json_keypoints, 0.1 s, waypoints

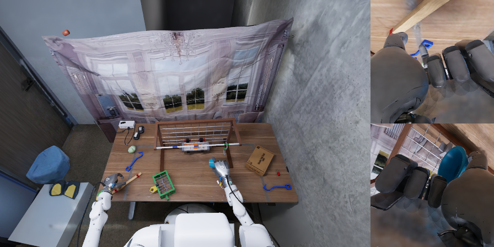R 494 -140 172, 62 3 -78, -78 1 -63, 59, tips -58 -135 232, -57 -212 233, -17 -147 130, 6 -146 128, 25 -145 122. L 419 523 79, 17 -20 -96, 78 62 1, 29, tips -79 146 218, -79 184 219, -37 148 124, -17 150 124, 3 154 118. Camera -89 39 1346, 63 2 -77, 0 -100 -3
{"right": {"points": [418.7, -143.6, 265.6, 524.7, -139.9, 196.8, 462.7, -139.3, 147.1], "thumb": [-57.5, -135.2, 231.8], "index": [-56.5, -211.6, 233.2], "middle": [-17.1, -147.4, 129.8], "ring": [6.1, -146.4, 127.9], "little": [24.9, -144.7, 121.9]}, "left": {"points": [398.7, 547.0, 194.5, 438.7, 537.9, 79.1, 400.2, 507.2, 78.6], "thumb": [-78.9, 146.0, 218.4], "index": [-79.1, 184.0, 219.0], "middle": [-36.6, 148.3, 124.4], "ring": [-17.0, 150.3, 123.7], "little": [2.9, 154.2, 117.8]}}

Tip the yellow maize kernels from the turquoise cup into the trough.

{"right": {"points": [404.5, -174.3, 259.3, 489.2, -179.4, 172.5, 459.3, -180.2, 151.1], "thumb": [-58.1, -134.0, 231.8], "index": [-56.1, -210.4, 233.4]}, "left": {"points": [398.9, 546.7, 194.7, 439.8, 538.2, 79.3, 399.5, 506.0, 78.9], "thumb": [-78.8, 146.2, 218.3], "index": [-78.9, 183.6, 218.9], "ring": [-17.1, 150.4, 123.5]}}
